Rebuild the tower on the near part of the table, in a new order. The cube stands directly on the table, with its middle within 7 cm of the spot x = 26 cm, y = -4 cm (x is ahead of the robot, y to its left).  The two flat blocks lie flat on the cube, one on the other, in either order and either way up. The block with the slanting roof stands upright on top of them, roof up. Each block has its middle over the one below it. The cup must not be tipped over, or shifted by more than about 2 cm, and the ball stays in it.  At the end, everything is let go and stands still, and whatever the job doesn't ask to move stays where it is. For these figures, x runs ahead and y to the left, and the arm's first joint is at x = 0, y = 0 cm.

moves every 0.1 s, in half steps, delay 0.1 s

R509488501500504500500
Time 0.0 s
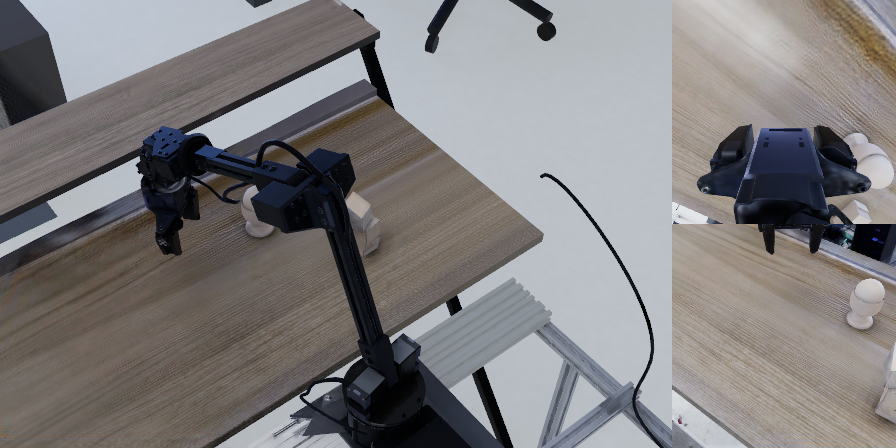C548 R444737459503600505475506403056

R515466510501510506500
R537462513499512504500
R555456518501514506500
R551462520503512507500
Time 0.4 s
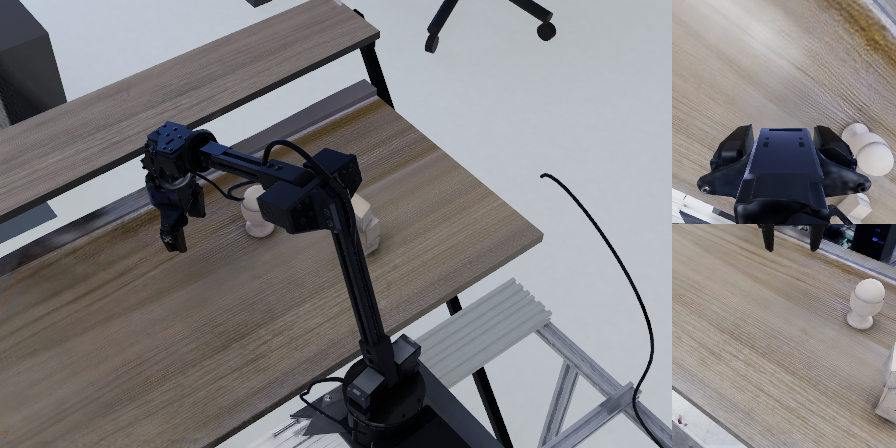C548 R449733458505600503472504404056

R555464523503512507500
R564468519501510506500
R570468521501512506500
R574468523504514505500
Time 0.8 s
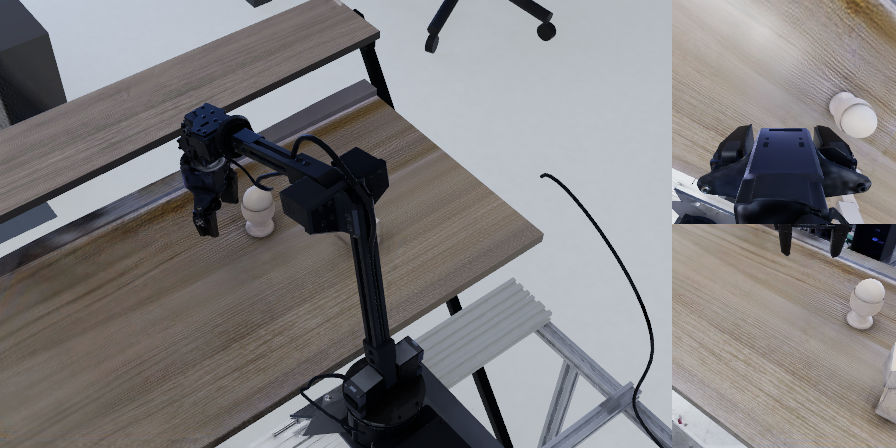C548 R461729461504600501468503405056

R575470522504514505500
R576474520504514505500
R576476520503514507500
R577476521501514506500
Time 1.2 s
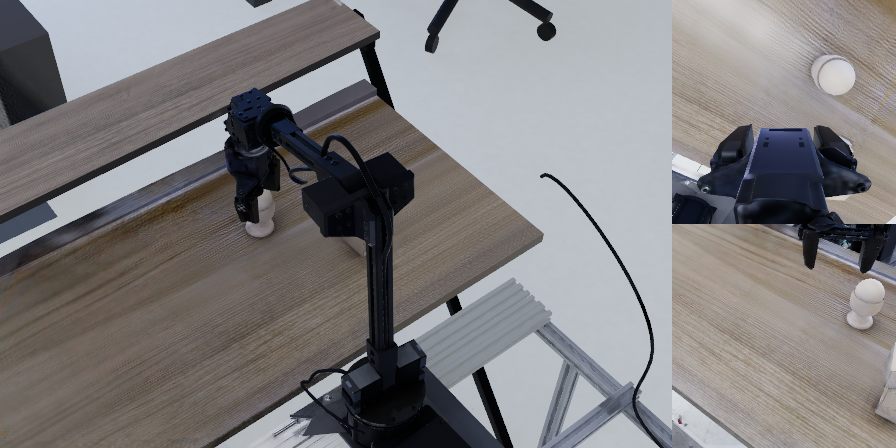C548 R474726464503600501464502407056

R579478522502514504500
R580482521504514505500
R580486518504514505500
R577486518503514502500
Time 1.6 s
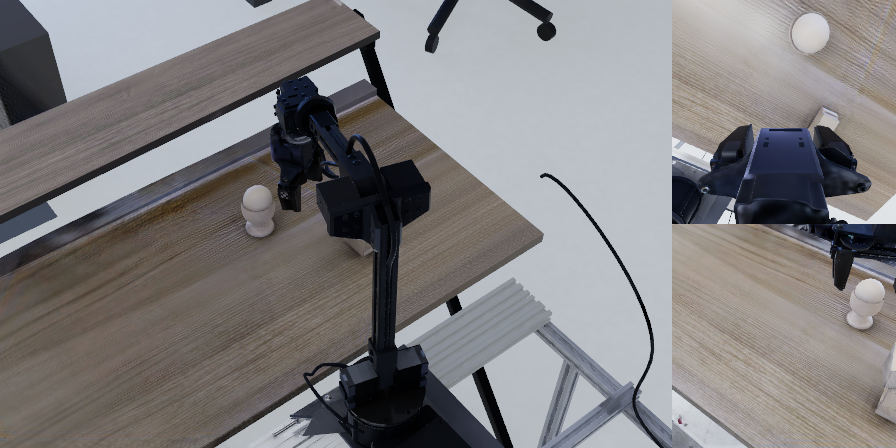C548 R489724467502600499459500409056

R550488515503512502500
R543498512503512502500
R540504513503508502500
R540506513503508502500
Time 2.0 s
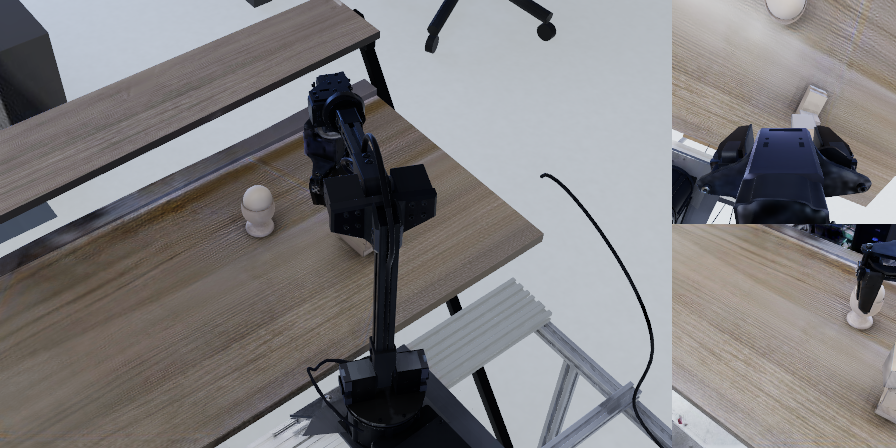C548 R498725468502600498455499410056

R535504512505510503500
R527502514505508503500
R517504511505506503500
R508508510506504502500
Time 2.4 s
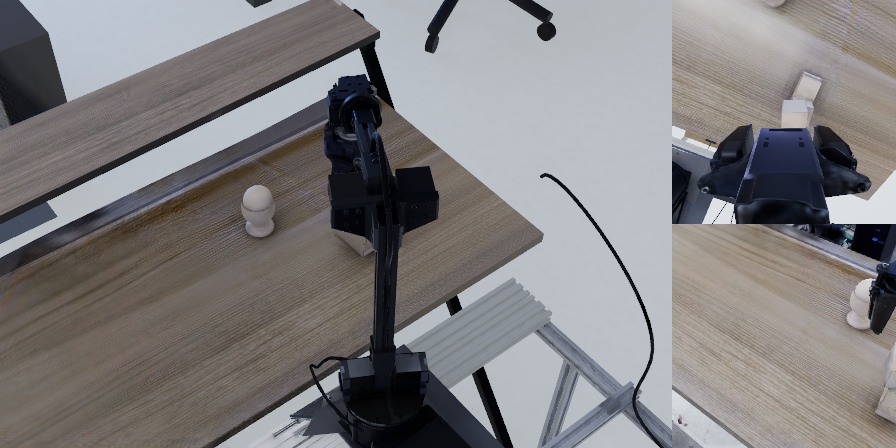C548 R502726468501600498453498412056

R504510508506502502500
R505510511506502502500
R503510509504504501500
R503510509504504501500
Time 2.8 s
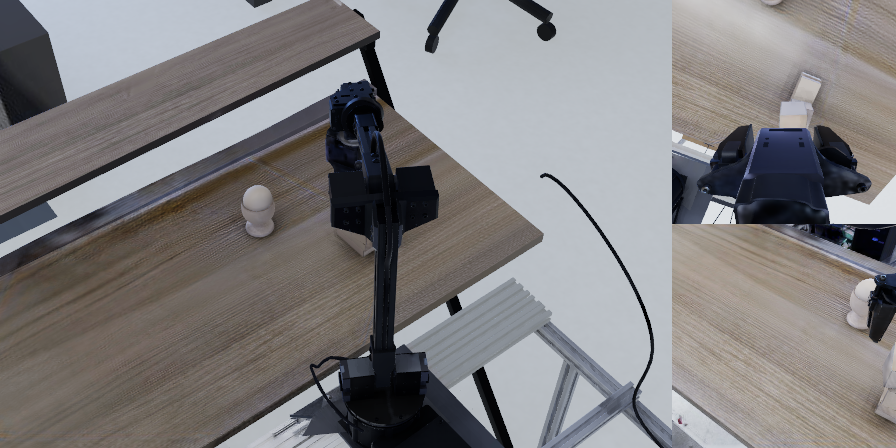C548 R502729468501600498453498412056

R503504509506504502500
R503498509506504502500
R503496509504504501500
R503496509506504502500
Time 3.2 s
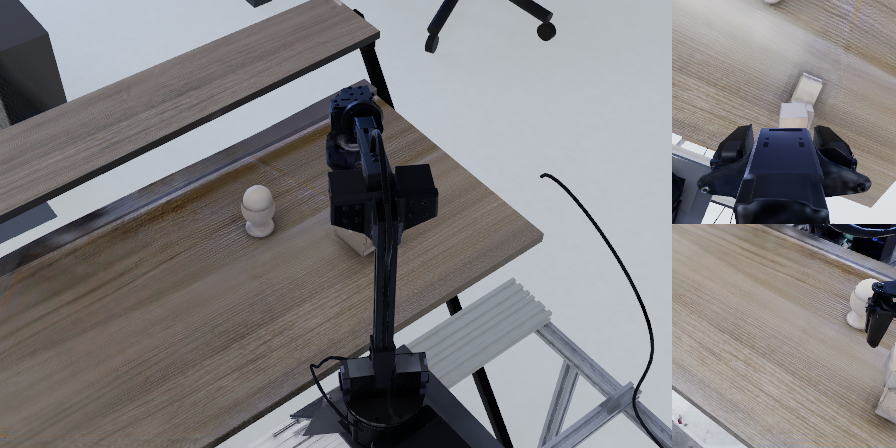C548 R502730468501600498453498412056

R503496509506504502500
R503494509506504502500
R503496507
R502496504
R501496503
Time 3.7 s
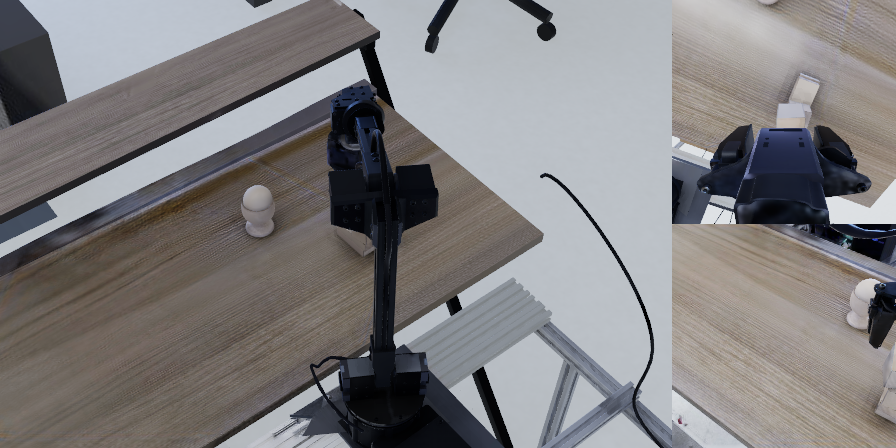C548 R503730469500600499452499412056

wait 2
R502518504
R505536506501502498500
R504542501
R504544498495504497500
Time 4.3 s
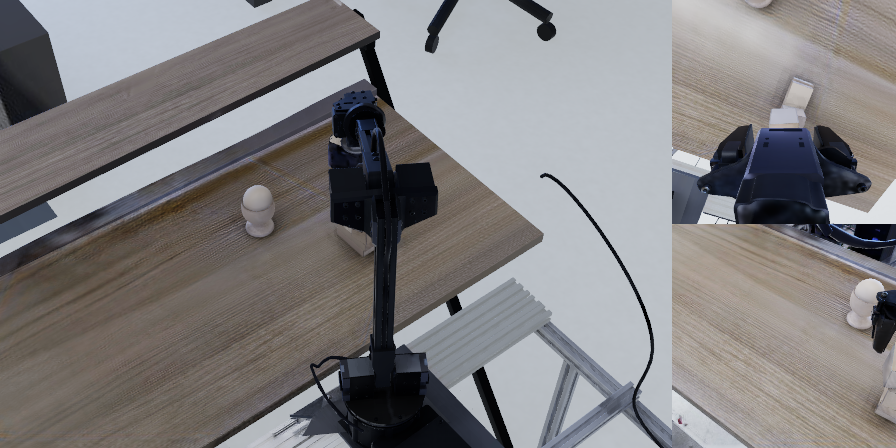C548 R503734471500600502452502412056

R503536499
R502530497
R501518496497500501494
R501508496498500499494
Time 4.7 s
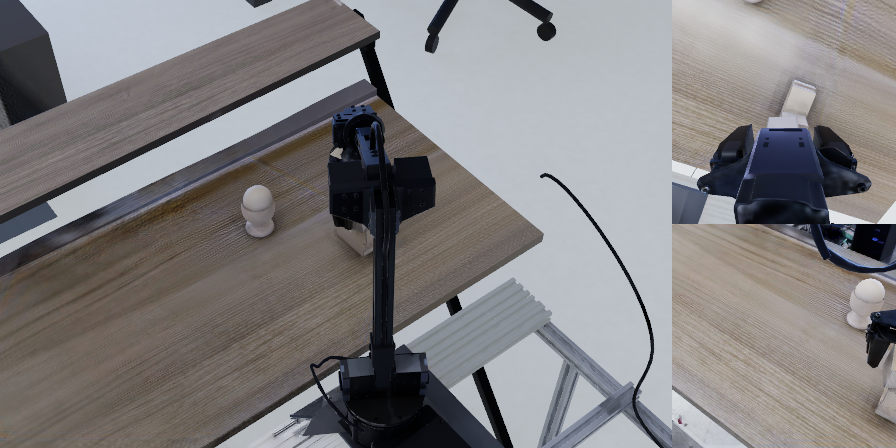C548 R503739471500600502450501413054

R504506498497500498488
R501504498498500499488
R501504498498500499488
R501502498498500499488
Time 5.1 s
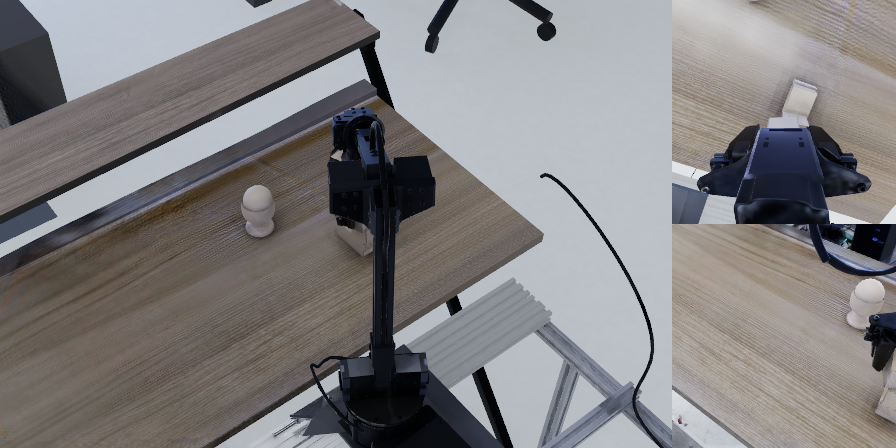C548 R503739471500600502450501413039

R501502498498500499488
R501502498498500499488
R500500500500500500488
R498500499500500500494
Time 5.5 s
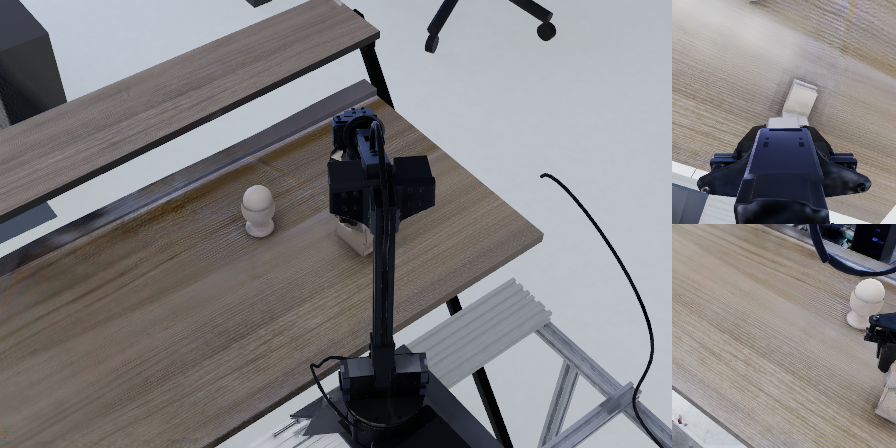C548 R503739471500600501450501413030

R500502500498500499494
R501488498500500500494
R500472500500500500504
R500460500
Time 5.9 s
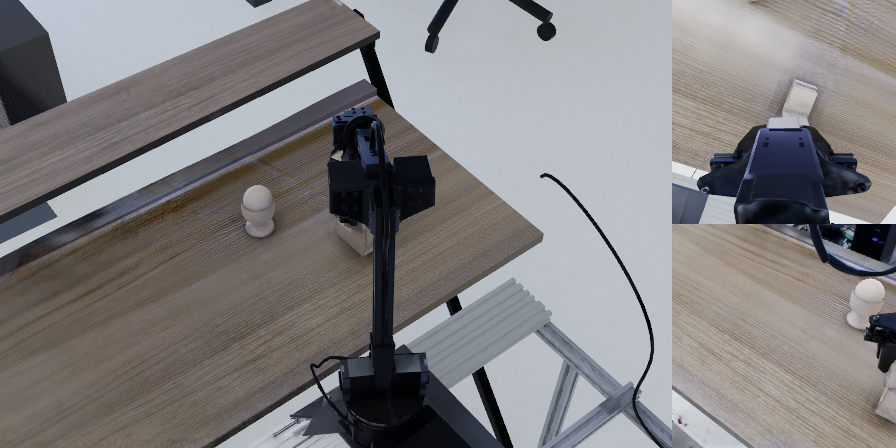C548 R503739470500600499450499413030

R499452502
R501464503
R501480503
R500490500
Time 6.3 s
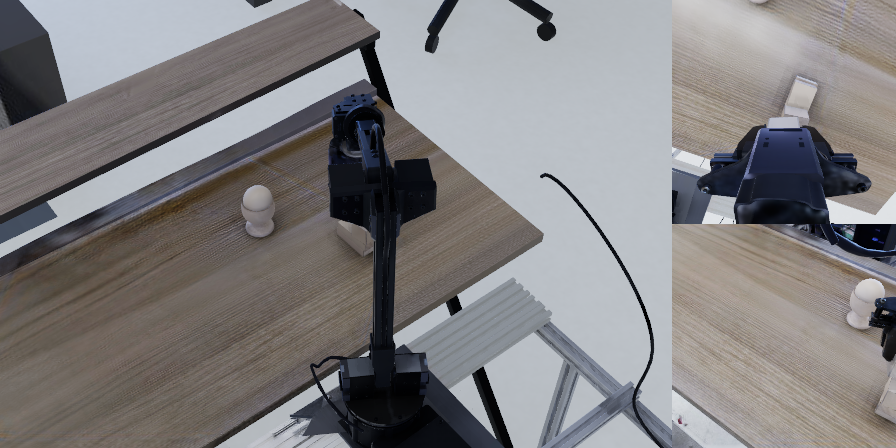C548 R503734470500600499450499413030

R500492500
R500492500
R502494501
R500496500
hold
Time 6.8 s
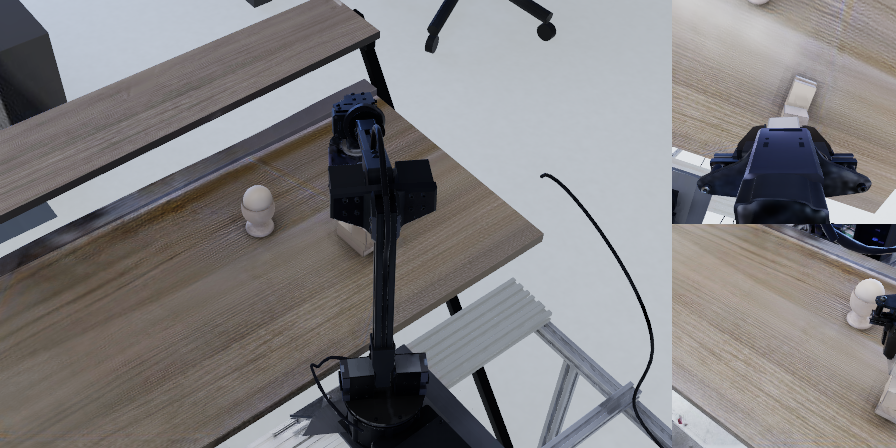C548 R503733470500600499450500413030

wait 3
R499494487500508500500
R496488473500516500500
R493500454502518501500
R488520436499514502500
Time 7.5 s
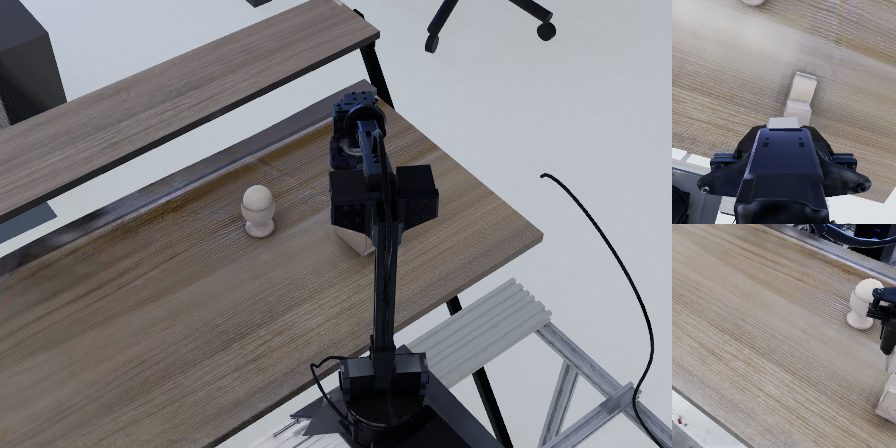C548 R504732465500600499440499420030

R490522447502510501500
R489534456502510501500
R488548458502510501500
R489556456501508503500
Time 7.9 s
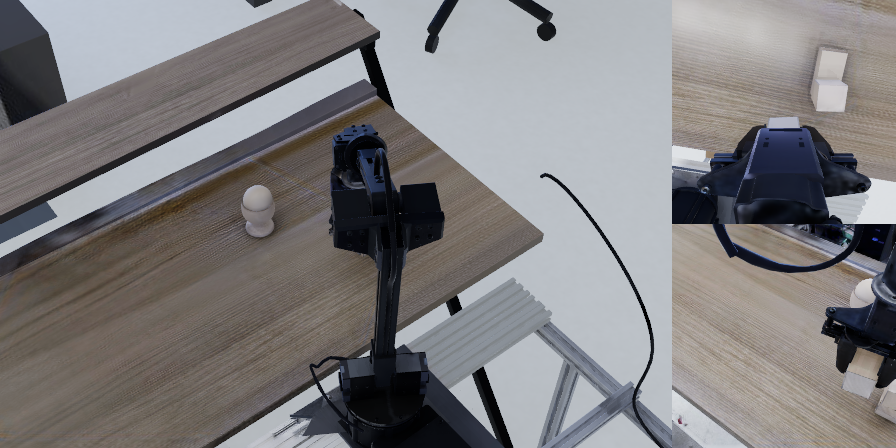C548 R503739455501600499432499426030

R492534473
R494532484500506500500
R493538493502510501500
R493540488499506502500
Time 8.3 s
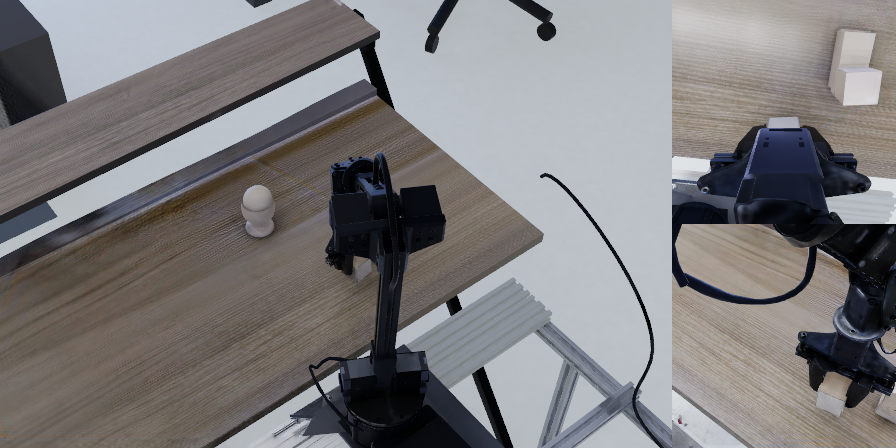C548 R503745452501600502428501430030

R496536488497506501500
R494532491
R495524494499504502500
R496520495
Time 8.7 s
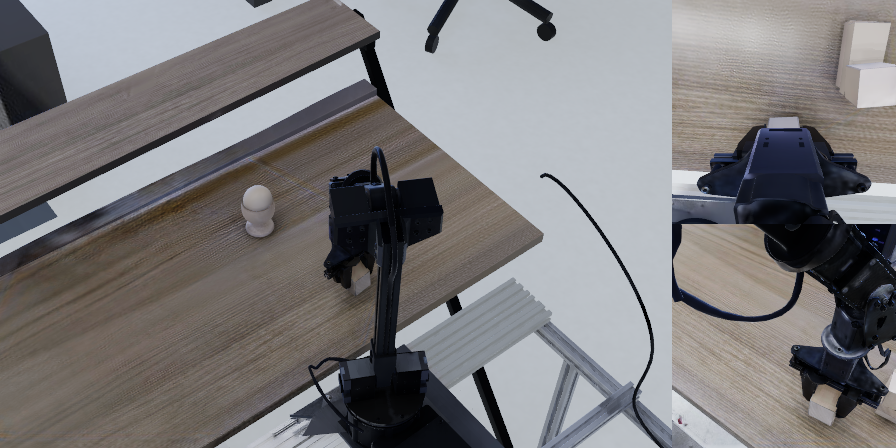C548 R503750451501600501426501433030

R497520498
R496522495499504502500
R496522495
R496522495
